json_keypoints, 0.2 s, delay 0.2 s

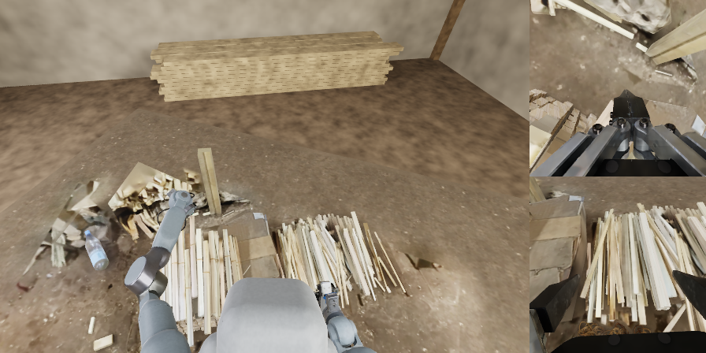R 433 -222 247, 82 11 -56, 14 -99 2, 101. L 760 400 308, 44 11 -89, 69 -67 26, 0. Camera -99 8 1463, 70 1 -71, 1 -100 0
{"right": {"points": [334.4, -235.0, 314.7, 424.3, -162.0, 246.2, 441.5, -282.2, 248.4]}, "left": {"points": [707.4, 386.7, 414.6, 766.9, 393.0, 310.1, 753.1, 406.4, 305.0]}}

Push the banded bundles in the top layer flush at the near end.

{"left": {"points": [666.6, 375.5, 412.2, 721.5, 380.6, 305.2, 707.5, 394.1, 300.5]}}
